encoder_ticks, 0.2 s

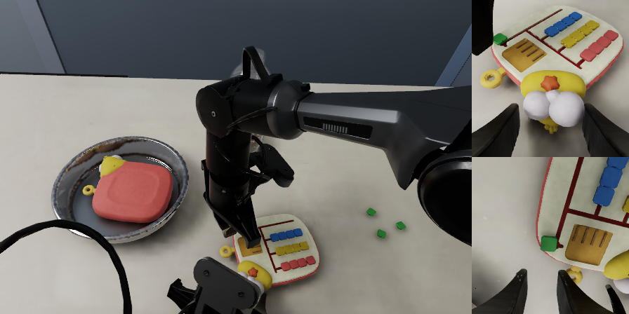R joints 50 126 -94 7 69 105, 279 8 46, -4 2 -100, -88 -47 2, 23. L joints -81 119 -35 -65 -48 11, 177 -22 25, 72 -40 -56, -48 -87 0, 53. Camera 0 7 509, 68 -2 -73, 3 -100 4
2619,3484,980,2126,2828,3247,23,1129,3398,1649,1308,1501,2178,53

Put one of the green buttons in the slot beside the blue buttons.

2619,3484,980,2126,2828,3247,24,1127,3396,1645,1302,1498,2188,67
